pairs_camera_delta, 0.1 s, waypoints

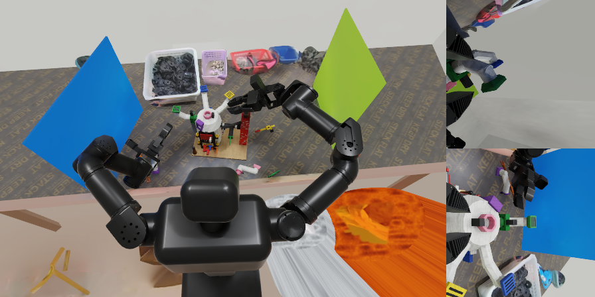R 34 -185 1117, -86 16 49, 11 -87 49, 25. L -256 -107 1191, 54 -84 5, 14 3 -99, 41. Camera 1178, -1 -49 -87

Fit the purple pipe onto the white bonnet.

R: position x=+33 y=-1 z=-9 rotation rx=-0.1 ry=+0.0 rz=+0.1 grip=+1 | L: position x=-4 y=+3 z=-6 rotation rx=-2.8 ry=+3.9 rz=-4.3 grip=+1
